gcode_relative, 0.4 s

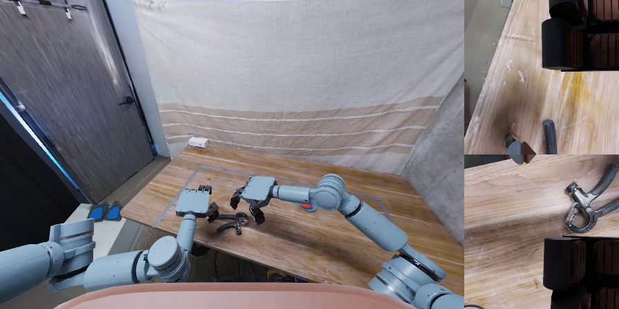R 420 -76 147, -19 -28 -94, -83 -47 31, 109, tips -76 -55 120, -108 -177 112, -86 -193 106, -14 -82 61, 5 -92 52. L 457 112 113, 0 0 -100, 93 36 0, 112, tips -77 59 117, -104 184 107, -79 197 103, -12 83 62, 8 92 54. Base. Camera 55 1 686, 81 0 -58, 0 -100 0

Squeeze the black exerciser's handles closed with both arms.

T1 G91 G1 X11.5 Y5.9 Z-17.4 A-0.2 B0.5 C0.6 S64.2
T1 M100 (thumb) 2.2 -12.7 -7.2
T1 M100 (index) 21.3 38.8 7.0
T1 M100 (middle) 20.3 39.2 9.9
T2 G91 G1 X-2.2 Y-18.0 Z-14.5 A0.0 B0.6 C0.5 S92.4
T2 M100 (thumb) 1.3 5.3 -2.6
T2 M100 (index) 9.1 -18.3 6.7
T2 M100 (middle) 8.3 -18.0 7.3
